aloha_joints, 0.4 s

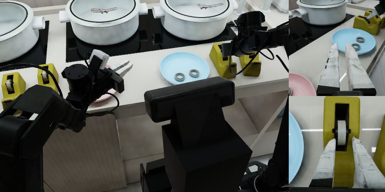R joints -11 113 -71 4 2 -2, 464 -409 79, 68 -8 -73, -13 -99 0, 26. L joints -32 119 -49 -70 -26 0, 402 0 173, 55 -84 -1, -84 -55 0, 10. Camera -124 101 658, 61 -18 -77, -28 -96 0
[-0.567, 2.071, -0.863, -1.225, -0.445, -0.006, 0.10, -0.192, 1.970, -1.246, 0.074, 0.037, -0.028, 0.26]

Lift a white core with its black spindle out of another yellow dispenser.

[-0.567, 2.071, -0.863, -1.225, -0.445, -0.006, 0.09, -0.192, 1.980, -1.235, 0.059, 0.037, -0.028, 0.27]
